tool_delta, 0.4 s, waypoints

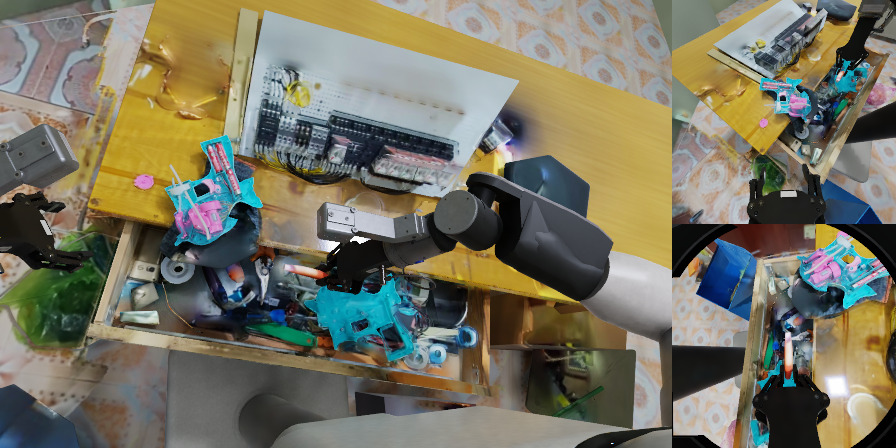R 186 661 134, -49 86 -15, 6 20 98, 14. L -175 610 162, 43 86 28, 54 1 -84, 68. Camera 811, 28 91 31, 95 -30 0

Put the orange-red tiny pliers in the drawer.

R560466565511480439486 L499500500500500500501
